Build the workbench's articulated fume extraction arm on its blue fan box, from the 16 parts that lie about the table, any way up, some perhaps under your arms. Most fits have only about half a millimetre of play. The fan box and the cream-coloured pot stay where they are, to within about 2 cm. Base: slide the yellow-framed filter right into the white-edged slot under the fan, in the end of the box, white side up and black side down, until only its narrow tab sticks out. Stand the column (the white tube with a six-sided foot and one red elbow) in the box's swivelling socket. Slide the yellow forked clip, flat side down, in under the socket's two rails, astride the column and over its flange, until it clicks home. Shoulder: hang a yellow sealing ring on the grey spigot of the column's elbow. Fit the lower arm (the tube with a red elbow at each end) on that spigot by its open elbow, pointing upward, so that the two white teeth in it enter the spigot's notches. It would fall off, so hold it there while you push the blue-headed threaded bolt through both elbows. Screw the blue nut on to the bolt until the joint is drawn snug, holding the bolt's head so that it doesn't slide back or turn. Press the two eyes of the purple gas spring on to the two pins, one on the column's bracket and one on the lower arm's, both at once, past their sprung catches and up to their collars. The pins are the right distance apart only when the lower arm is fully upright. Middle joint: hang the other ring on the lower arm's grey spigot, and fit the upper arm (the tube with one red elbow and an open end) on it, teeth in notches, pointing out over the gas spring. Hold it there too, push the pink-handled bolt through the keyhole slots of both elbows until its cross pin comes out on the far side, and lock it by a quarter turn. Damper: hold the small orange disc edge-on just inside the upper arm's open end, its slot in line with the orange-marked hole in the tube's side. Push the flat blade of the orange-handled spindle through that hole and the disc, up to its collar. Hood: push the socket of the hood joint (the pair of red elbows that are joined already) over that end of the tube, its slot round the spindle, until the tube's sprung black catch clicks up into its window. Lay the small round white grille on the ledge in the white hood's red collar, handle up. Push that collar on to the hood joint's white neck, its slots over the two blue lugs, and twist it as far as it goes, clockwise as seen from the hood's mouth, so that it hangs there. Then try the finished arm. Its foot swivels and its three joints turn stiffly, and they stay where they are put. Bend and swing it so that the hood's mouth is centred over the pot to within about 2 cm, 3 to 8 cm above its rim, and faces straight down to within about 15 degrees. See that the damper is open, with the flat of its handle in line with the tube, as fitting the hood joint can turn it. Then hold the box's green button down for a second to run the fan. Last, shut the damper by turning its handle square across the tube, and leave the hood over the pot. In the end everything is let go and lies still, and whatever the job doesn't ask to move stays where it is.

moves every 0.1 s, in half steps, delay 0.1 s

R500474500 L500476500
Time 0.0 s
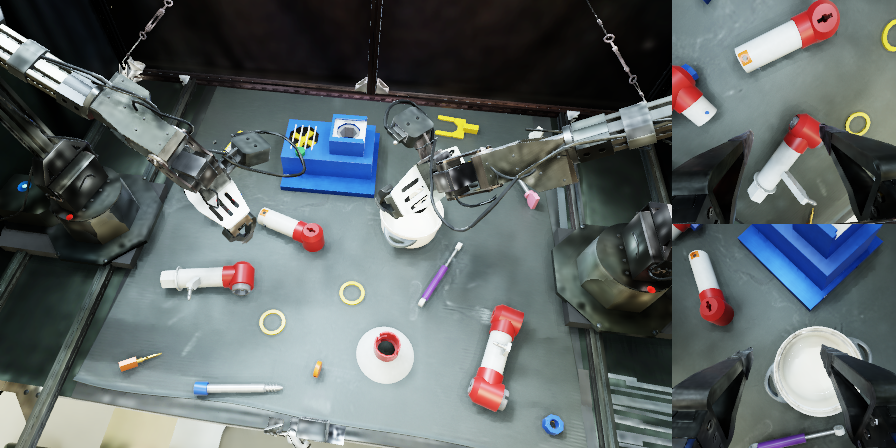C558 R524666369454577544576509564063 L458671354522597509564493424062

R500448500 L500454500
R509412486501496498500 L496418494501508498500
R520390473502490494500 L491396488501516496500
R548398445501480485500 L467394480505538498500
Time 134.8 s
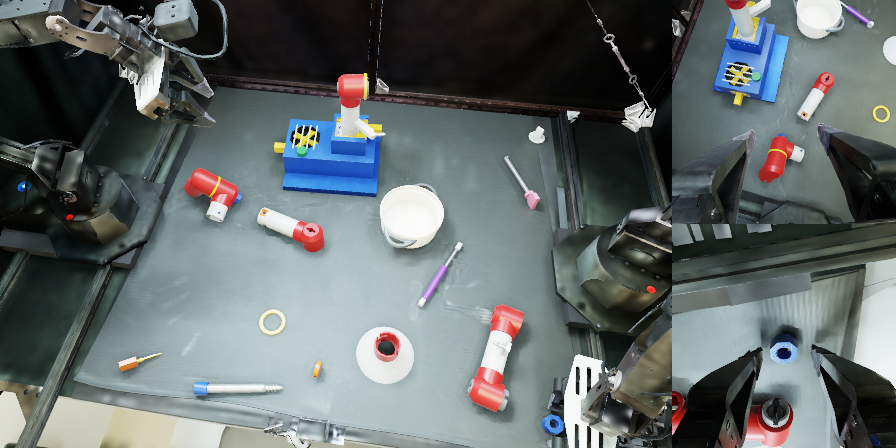C558 R580693277500600499469499405045 L453632385561578510515500401059

hold
hold
hold
R499500502500500500460
R499500502500500500460
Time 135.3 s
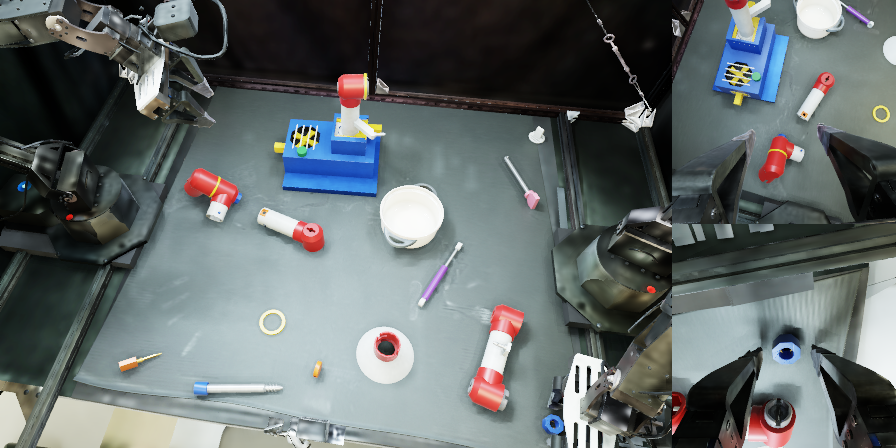C558 R580694278500600500468500405038 L453632385561578510515500401059

R500500500500500500470
R500500500500500500476
R500500500500500500476
R501500498500500500476
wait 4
R500482500
R500464500
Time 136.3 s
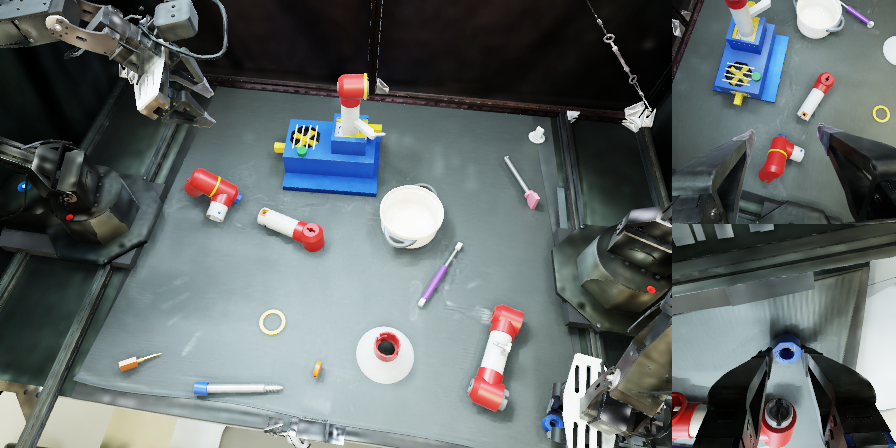C558 R580693278500600500468500405025 L453632385561578510515500401059

R483436500
R468420499497498501490
R431424509497494501490
R402434518497494501490
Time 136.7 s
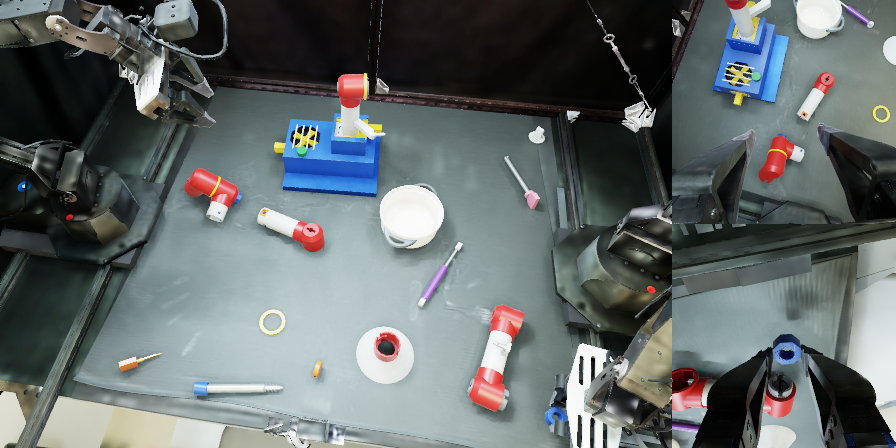C558 R577684279500600501469501405025 L453632385561578510515500401059

R389444530497496501490
R391448537497494501490
R385456537500494500490
R376460536500494500490
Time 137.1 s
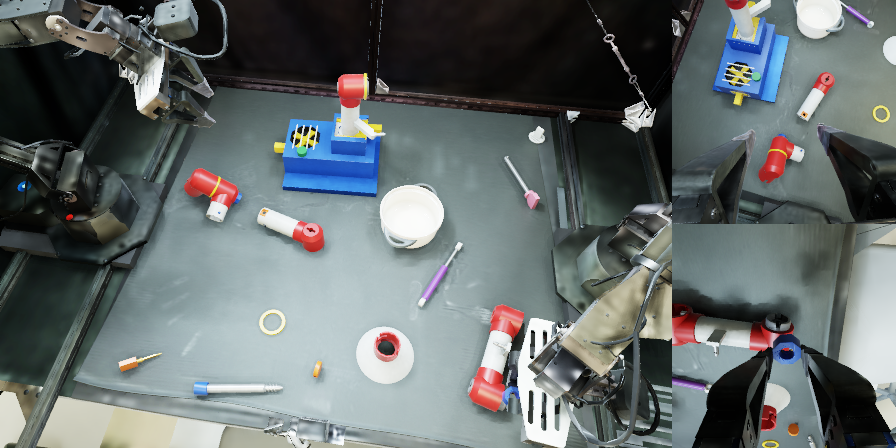C558 R559675285500600500473500404025 L453632385561578510515500401059

R370470536499494502490
R366480536497494501490
R365494538497496501490
R366502541499496502490
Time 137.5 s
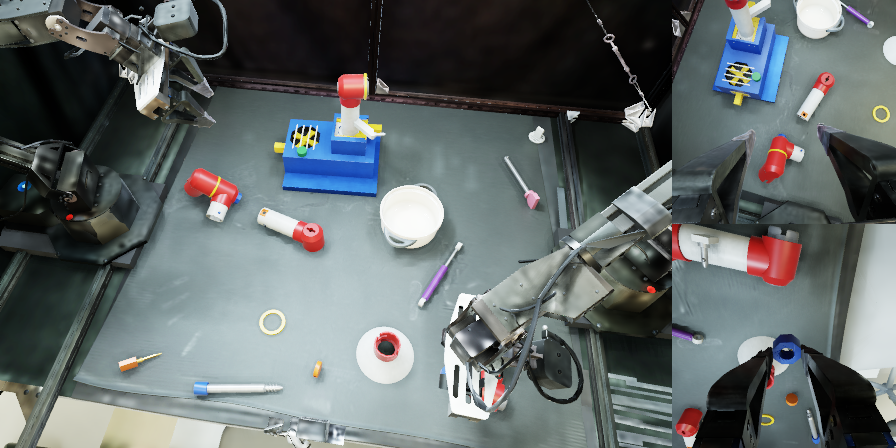C558 R533672294501600500478500403025 L453632385562578510515500401059

R375508546499496502490
R386510546499494502490
R397512550
R406514549499496504490
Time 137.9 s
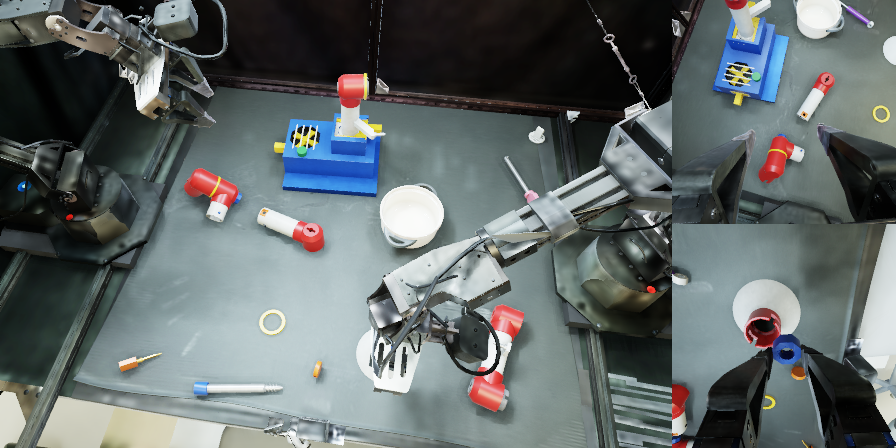C558 R515675301501600500480501402025 L453632385562578510515500401059

R409518558499494504490
R406518566499494504490
R425530560
R445542546
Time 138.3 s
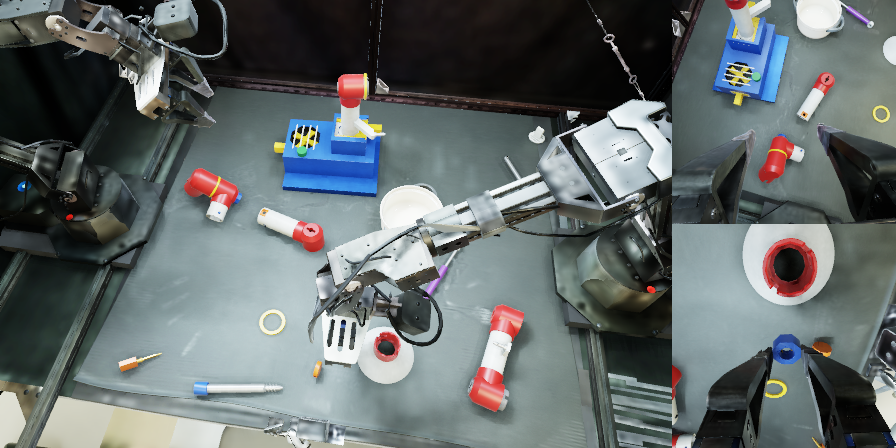C558 R500681312501600500482501402025 L453632385562578510515500401059

R467540520
R480534501
R487512495498496506490
R492498497
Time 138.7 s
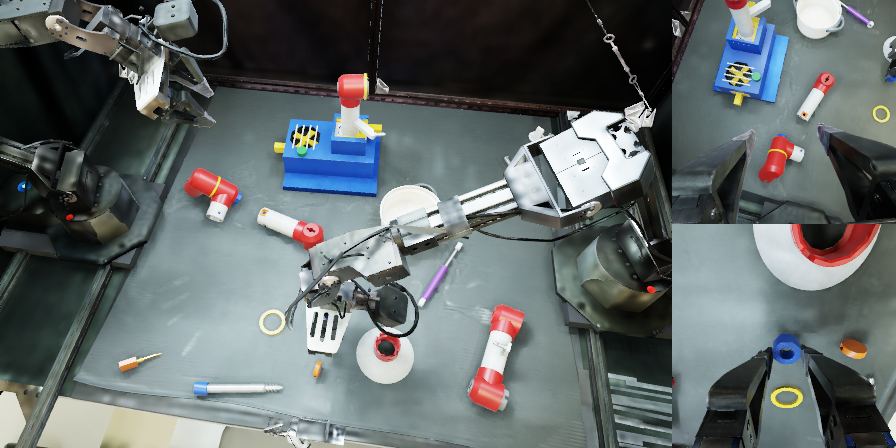C558 R495690317501600500482500402025 L453632385562578510515500401059

R495490496
R497490497
R499490497
R499490497
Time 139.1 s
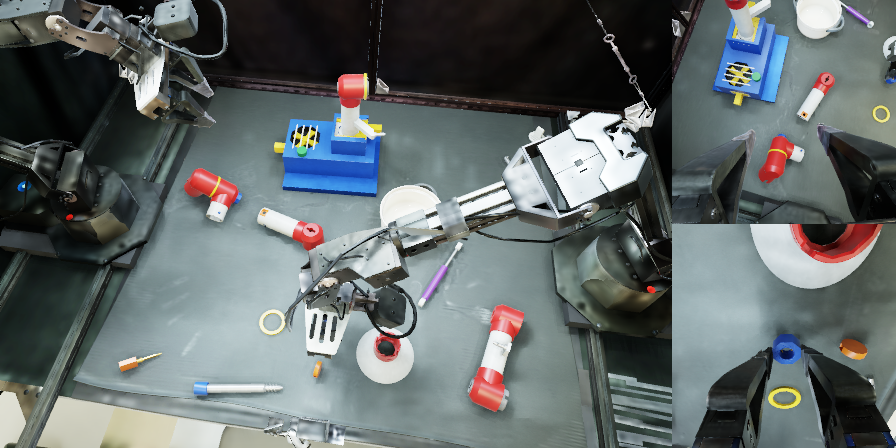C558 R495690317500600500483500401025 L453632385562578510515500401059

R498492499
R498490499
R499492497
R499490497
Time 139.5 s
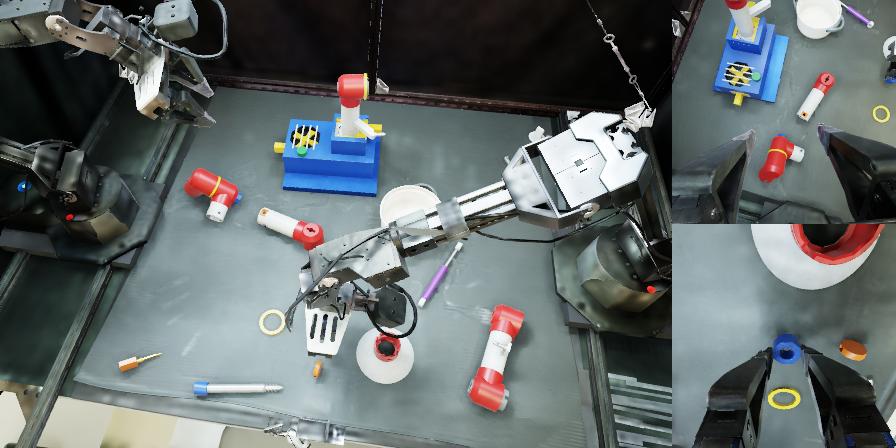C558 R495690316500600500483500401025 L453632385562578510515500401059

R498494499
R499496497
hold
hold
hold
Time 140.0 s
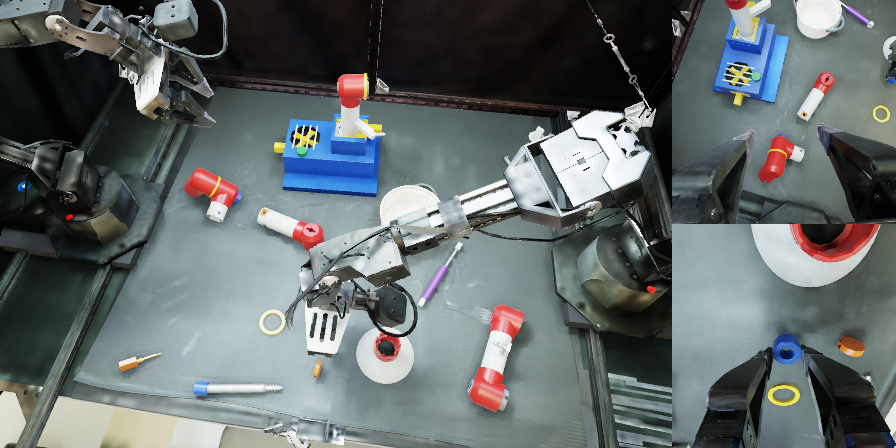C558 R495689316500600499483499401025 L453632385562578510515500401059

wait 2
R500506500
R498510499
R500516500
R503520499501502498490
R504522501
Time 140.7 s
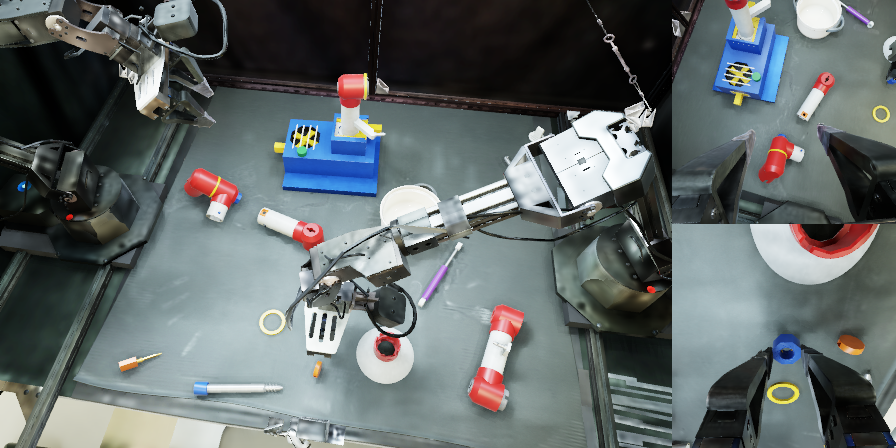C558 R494690316498600499483499401025 L453632385562578510515500401059

R506526500
R506526500
R506524500
R506522500
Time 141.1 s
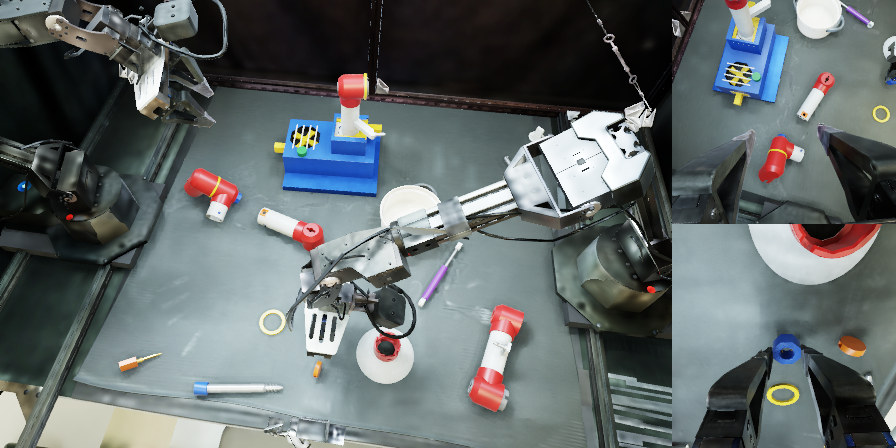C558 R494691316498600499483499401025 L453632385562578510515500401059

R506520500
R506520500
R507520498
R506518500
R504514499
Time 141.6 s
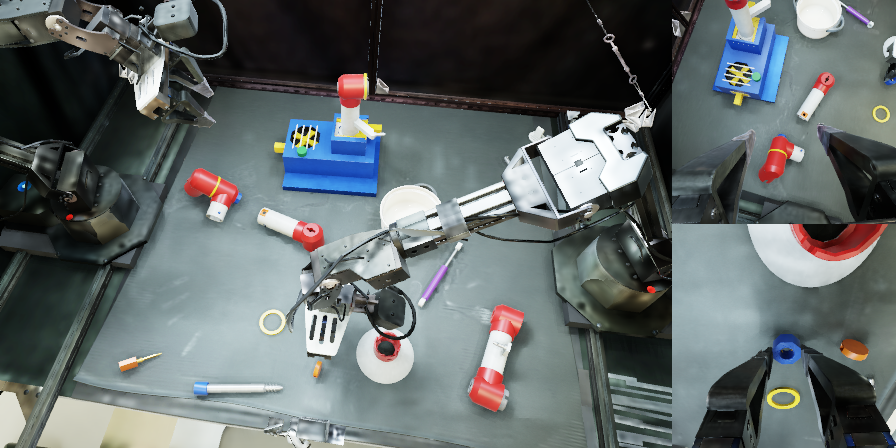C558 R495692316499600499483499401025 L453632385562578510515500401059

R503510499
R501504498
hold
hold
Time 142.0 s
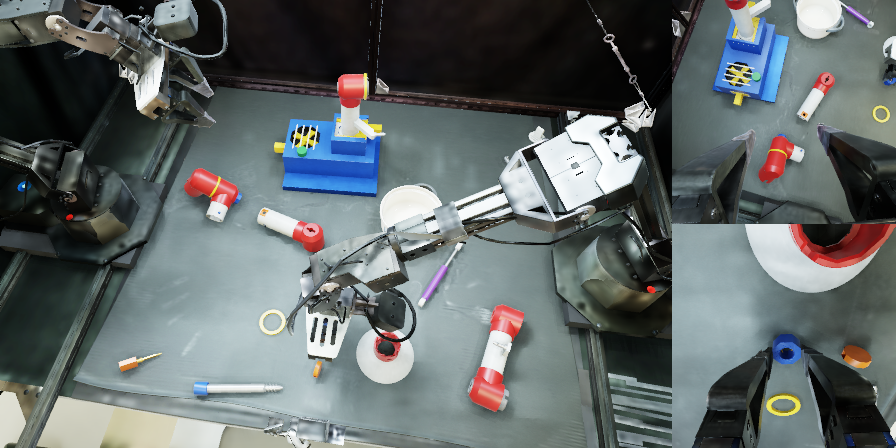C558 R495693316500600500483500401025 L453632385562578510515500401059

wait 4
R497498501500500500528 L503504491505512504500
R499500502500500500528 L507508481512524509500
R499500502500500500522 L512516468519542513500
R497498501500500500505 L516520457524554515500
R500478500 L515524452525560518500
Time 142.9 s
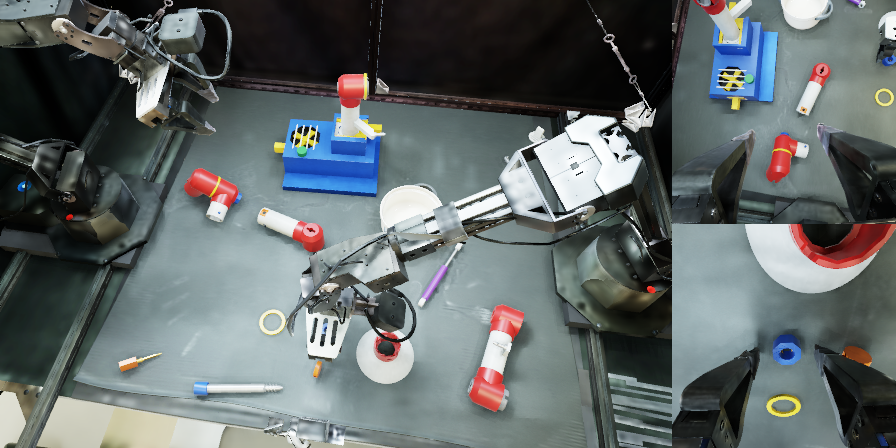C558 R495694316500600500483500401051 L454634382559581506497509400059

R499456502 L515522446526564516500
R510428495499508502500 L512524445526566516500
R519404488501518504500 L510524444526568516500
R551404476501540504500 L509522441524568515500
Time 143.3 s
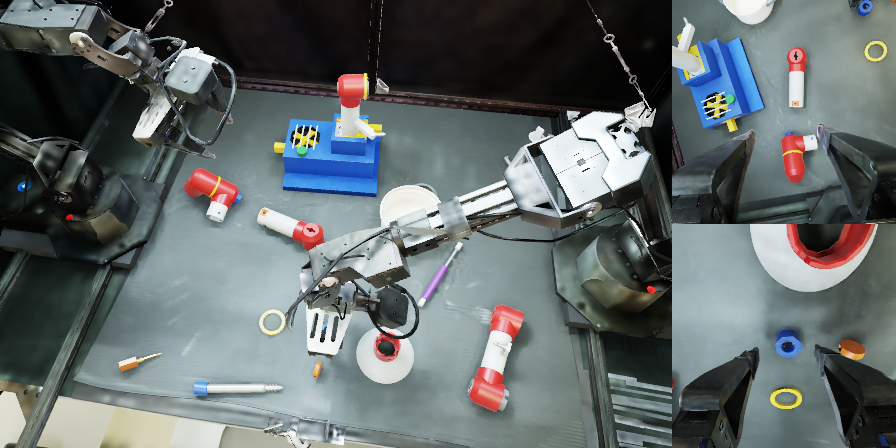C558 R497685316501600500477500403051 L457638372549587497451525416059

R586420463499556502500 L509522441525568513500
R605432462499562502500 L509522440523568513500
R612440466499564502500 L510522438523568513500
R618452475497566501500 L511522436522570510500
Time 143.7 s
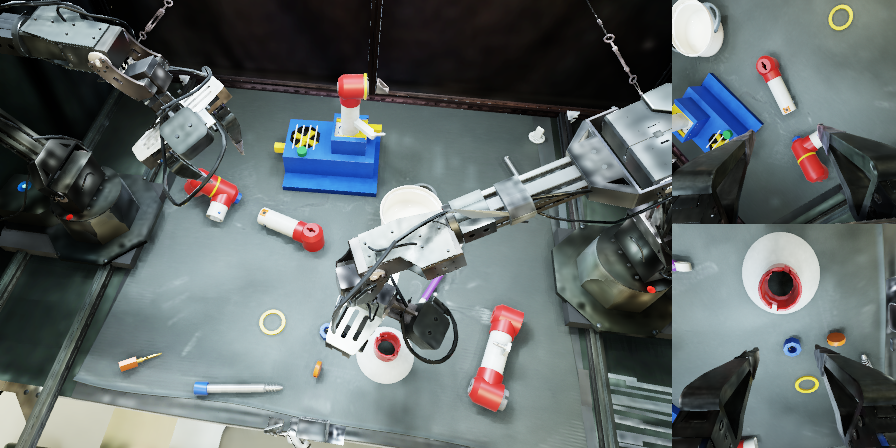C558 R510673311500600500445500416051 L459642363541591492422530445059

R622460480497566501500 L511522434520570509500
R626470488498566499500 L512522432520570509500
R627478491498566499500 L511522429519570511500
R627490497498566499500 L512524426517570511500
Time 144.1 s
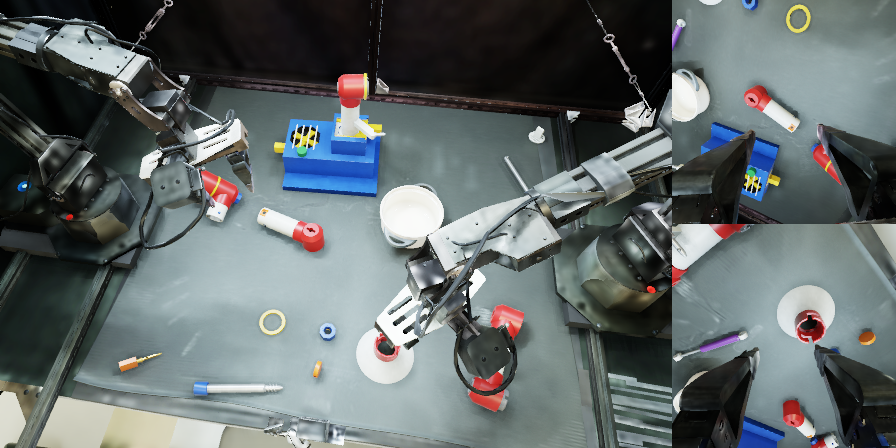C558 R531666308499600500414499449051 L462647351530595490405529489059

R623498500498566499500 L511526423516570508500
R618512502499566497500 L510530419514570507500
R613520505499566497500 L512534415516570510500
R597534503499564497500 L508536414514570509500
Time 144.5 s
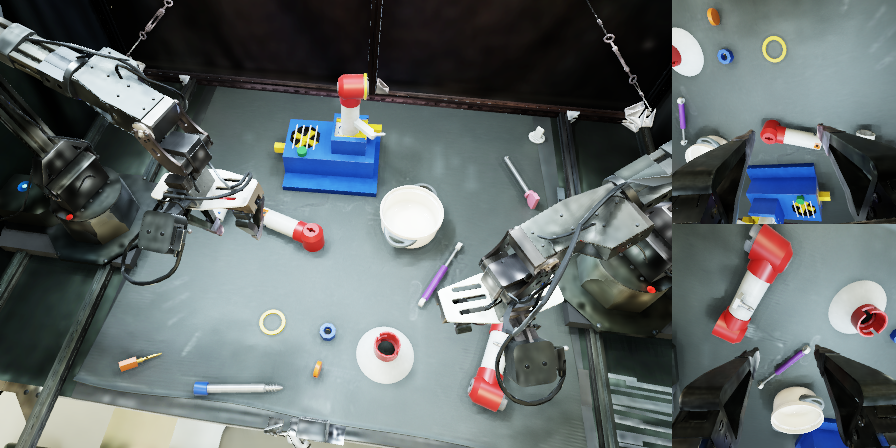C558 R555665308498600499400498497051 L465653336518598490411521541059

R585542501499562497500 L505538415512568509500
R548554490499554497500 L503538416510564508500
R518560479499546497500 L500540419510560508500
R500558477501534496500 L496544418510562508500
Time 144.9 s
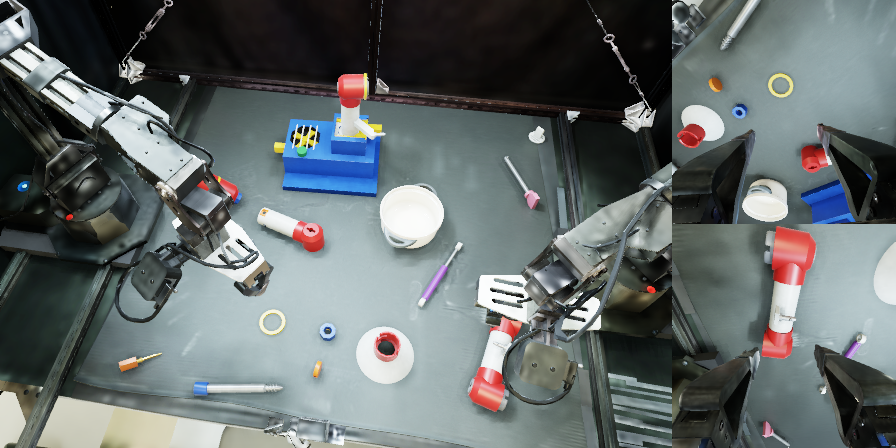C558 R564671307497600499405498530051 L467661322510599492432513572059

R497550480501524496500 L491548414510564508500
R500534489501512496500 L483556411509566510500
R503520497 L479558412509568510500
R504512499 L477552422507560509500
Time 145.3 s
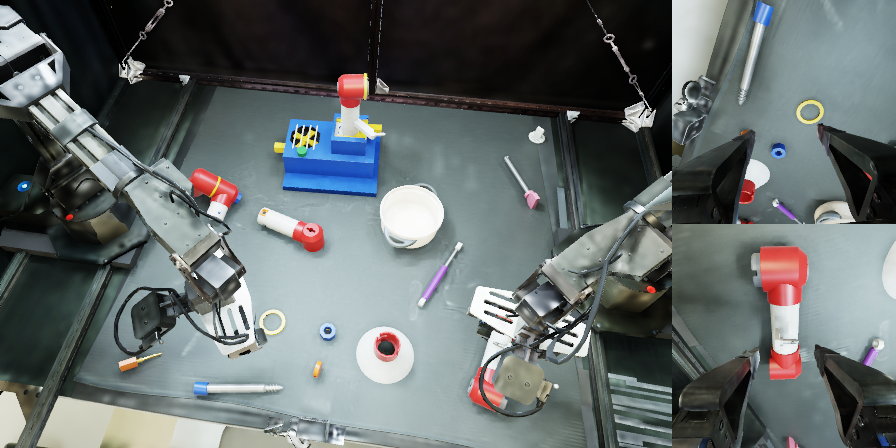C558 R563677304498600499410499544051 L466672307502600496466504594059

R504512499 L475544434505552508500
R504512501 L479534452502540507500
R506510500 L479524463502530505500
R506508502 L488508481501516503500
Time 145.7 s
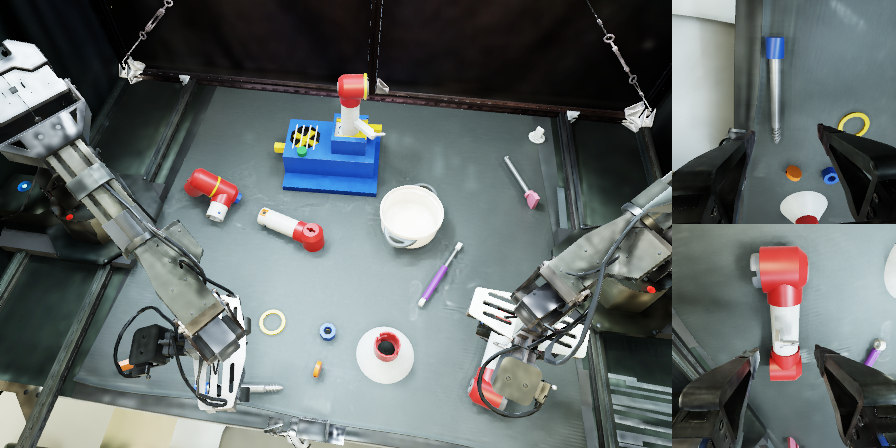C558 R563678304499600499410499544051 L463682295496600501497499600059

R503504499 L493494491500508500500
L496486499
L496486501
L496486501
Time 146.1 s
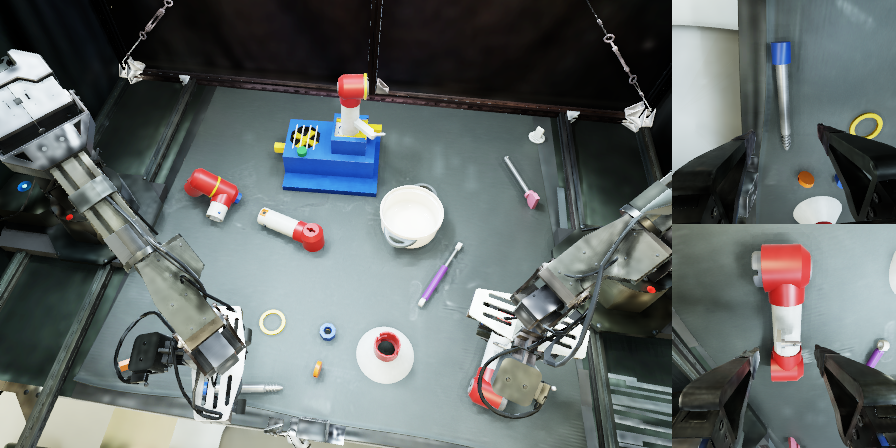C558 R563678304499600500410500544051 L462683294496600502502498600059

L496486501
L496488501
L497488501
L498488499
L497494501
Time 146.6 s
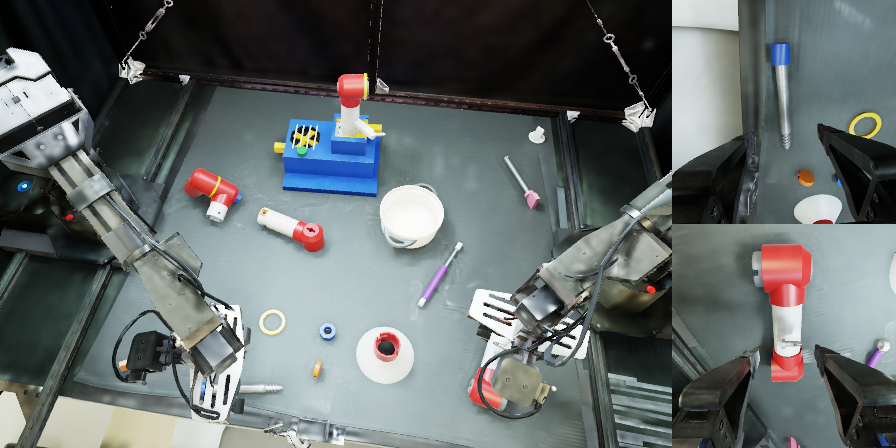C558 R564678304499600500410500544051 L462682293496600501502499600059

hold
hold
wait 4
R499518502
R499536502
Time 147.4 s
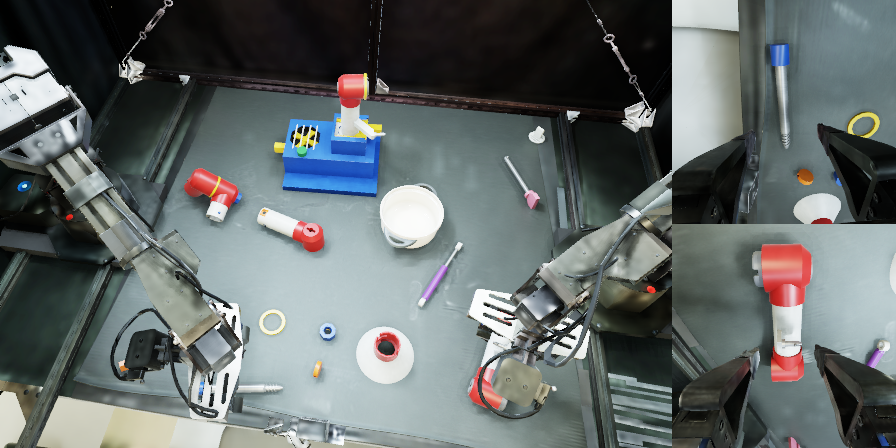C558 R563679304499600500410500544051 L461682294496600501502499600059

R501532503
R502532505
R502532505
R502526505
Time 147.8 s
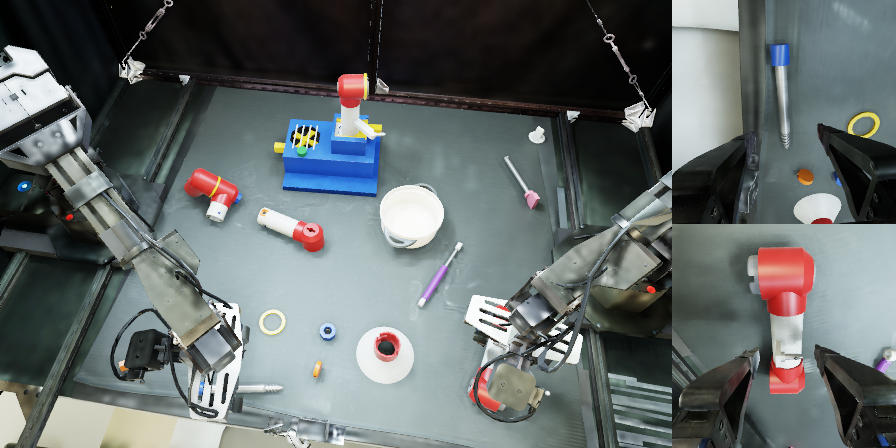C558 R563684304499600499410500544051 L461682294496600501502499600059

R501522504
R502522505
R502522505
R502518505
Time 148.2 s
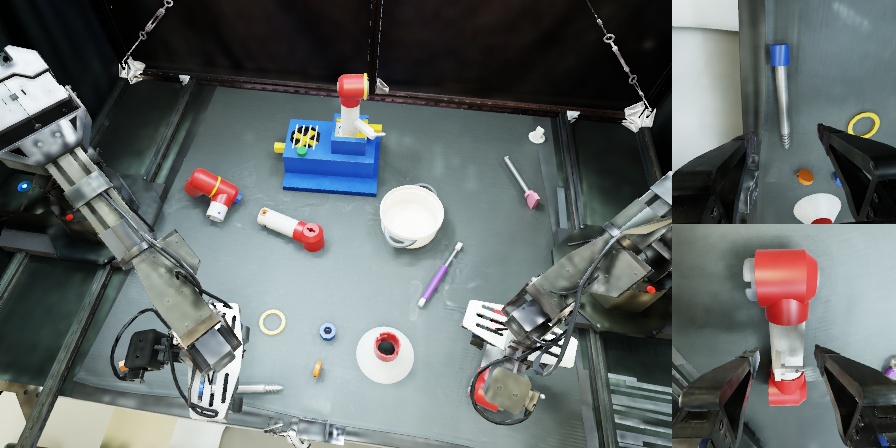C558 R563688304499600499410500544051 L461682294496600501502499600059

R502516505
R502516505
R502516505
R502514505
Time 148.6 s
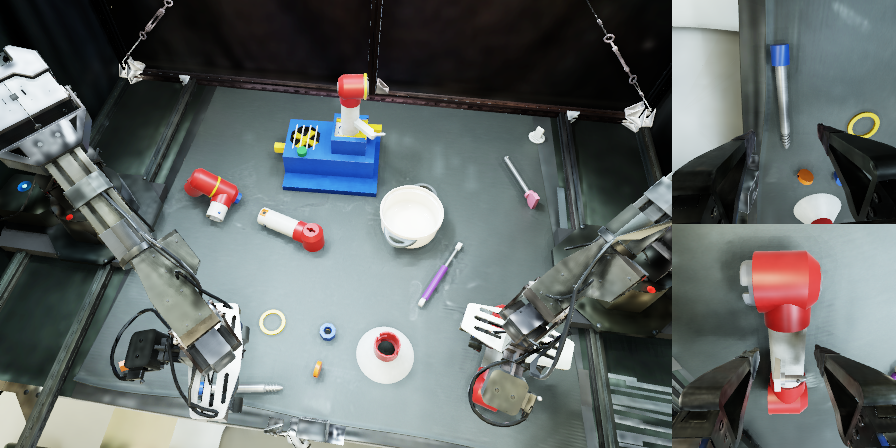C558 R563690304499600499410500544051 L461682294496600501502499600059

R502510507
R502506507
R502504505
R502504505
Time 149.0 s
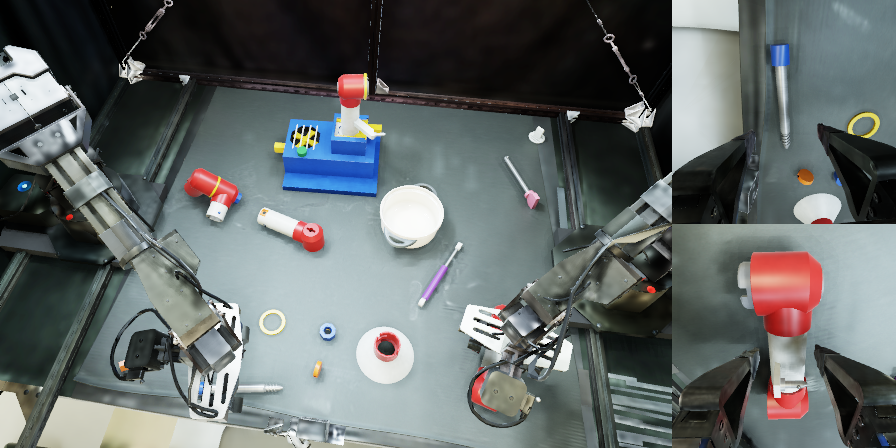C558 R563691304499600499410500544051 L461682294496600501502499600059

R502504507
R502502505
hold
hold
hold
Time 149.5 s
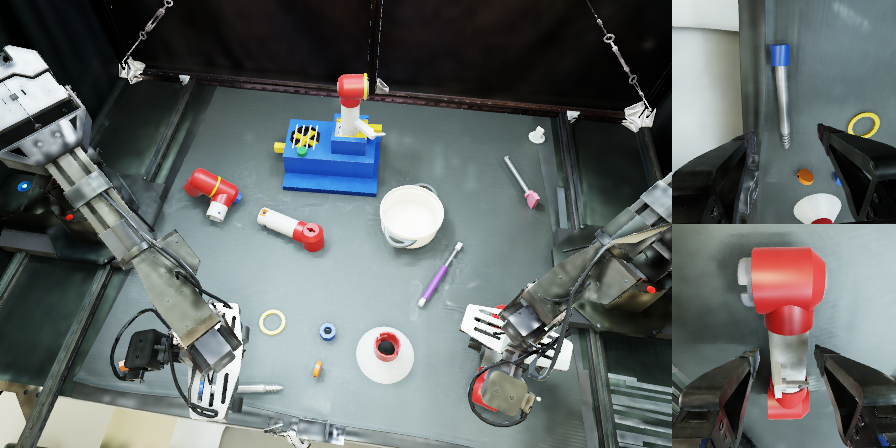C558 R564692304499600500410500544051 L461682294496600501502499600059

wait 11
R498500499502500501460
R500500500502500501460
R500500500501500498462
R500500500501498498467
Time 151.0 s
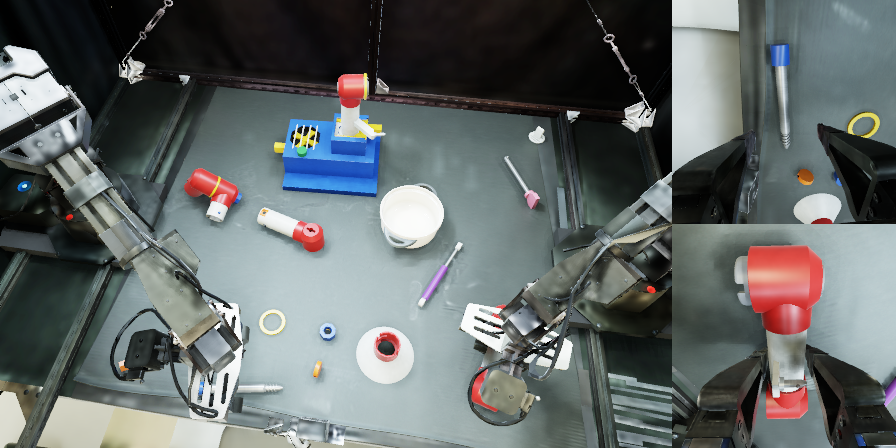C558 R563692304499600500410499544034 L461682294496600501502499600059

R500500500500500500467
R498500499500500500467
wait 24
R500482500
R500466500
R489440502499508502490
